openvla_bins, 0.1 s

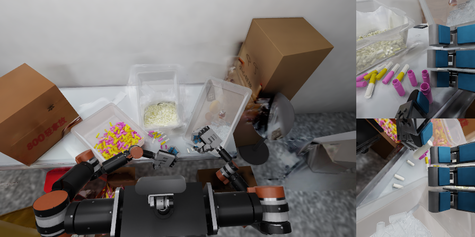R 107 174 1300, -46 47 75, 15 88 -46, 3, tips -98 -73 131, -84 -89 118, -55 -96 105, -29 -110 99. L -82 248 1411, -4 -53 85, 100 -7 0, 9, tips -101 72 131, -87 96 122, -56 101 110, -30 114 101. Camera 1370, 1 -53 -84

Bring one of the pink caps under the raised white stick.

128 128 128 128 128 128 3 128 128 128 128 128 128 128 128 128 128 128 128 129 128 128 128 128 128 15 128 128 128 128 128 128 128 128 128 128 128 128
